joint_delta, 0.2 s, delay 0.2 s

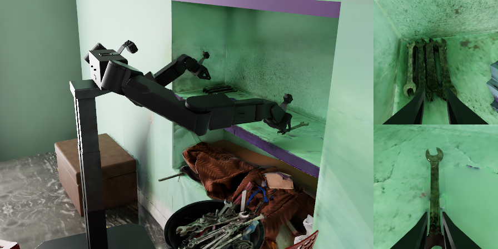R joints -66 57 67 -65 -77 12 39, 617 -424 46, 72 22 -66, 30 -95 0, 20. L joints 43 -27 -16 91 24 15 -76, 601 306 95, 79 6 -62, 3 -100 -6, 29. Camera -327 -1708 626, 35 87 -34, 93 -37 0

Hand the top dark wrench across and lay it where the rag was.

R510494506519509508487480 L518506491411507529532499
